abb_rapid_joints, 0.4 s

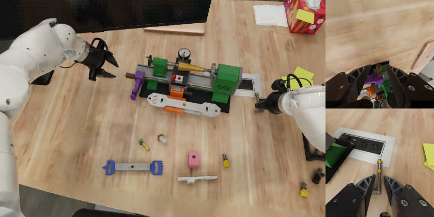R joints -29 -39 6 -56 72 33 14, 567 -351 17, 48 20 -86, 32 -95 -4, 21. L joints 3 -61 44 -34 125 26 52, 594 239 100, 25 -48 -84, 94 -8 33, 39. Camera 81 -15 802, 47 6 -88, 13 -99 0
T_ROB_R: MoveAbsJ [-29.4,-39.2,5.9,-56.3,71.8,32.7,14.3], vmax, fine, tool0;
T_ROB_R: g_MoveTo 20.6;
T_ROB_L: MoveAbsJ [2.6,-60.6,43.9,-33.5,125.2,26.3,51.7], vmax, fine, tool0;
T_ROB_L: g_MoveTo 39.4;

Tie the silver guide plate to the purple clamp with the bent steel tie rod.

T_ROB_R: MoveAbsJ [-29.3,-39.7,5.9,-55.5,71.7,32.9,14.9], vmax, fine, tool0;
T_ROB_R: g_MoveTo 0.0;
T_ROB_L: g_MoveTo 40.1;
